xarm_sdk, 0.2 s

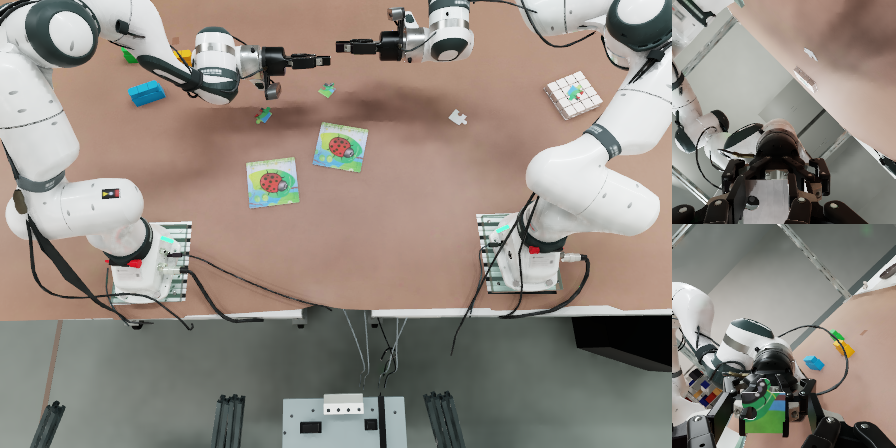R 492 -25 224, 2 100 0, 71 -1 -71, 69. L 465 6 205, -1 -100 -1, 70 0 -71, 39. Camera -300 -1 1165, 30 0 -96, -3 -100 -1
right.set_servo_cartesian([492.4, -25.2, 223.8, -89.7, -44.9, -1.5])
right.set_gripper_position(654)
left.set_servo_cartesian([464.6, 6.4, 204.8, -90.5, 44.5, 179.0])
left.set_gripper_position(369)

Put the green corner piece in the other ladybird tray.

right.set_servo_cartesian([488.4, -26.1, 222.8, -90.3, -44.9, -0.7])
right.set_gripper_position(650)
left.set_servo_cartesian([465.0, 5.6, 203.8, -90.7, 44.4, 179.0])
left.set_gripper_position(269)
